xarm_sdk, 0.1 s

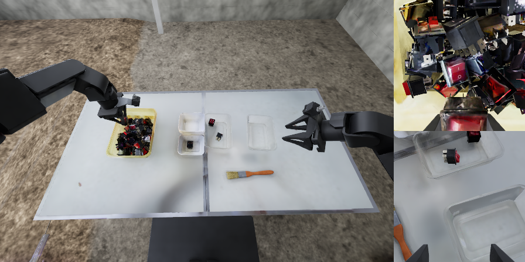R 465 -258 199, 33 62 -71, 90 -43 5, 44. L 567 321 125, -5 -8 -100, -100 -5 6, 30. Base. Camera 220 27 640, 49 1 -87, 0 -100 -1
right.set_servo_cartesian([464.6, -257.6, 198.8, 176.0, -44.6, 67.5])
right.set_gripper_position(375)
left.set_servo_cartesian([567.0, 321.0, 124.9, 176.8, -4.4, -86.9])
left.set_gripper_position(254)
base.move(0.0, 0.0, 0.0)

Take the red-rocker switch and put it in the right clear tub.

right.set_servo_cartesian([464.8, -246.7, 198.5, 174.8, -45.5, 70.4])
right.set_gripper_position(377)
left.set_servo_cartesian([568.0, 303.5, 138.9, 175.7, -7.1, -83.5])
left.set_gripper_position(224)
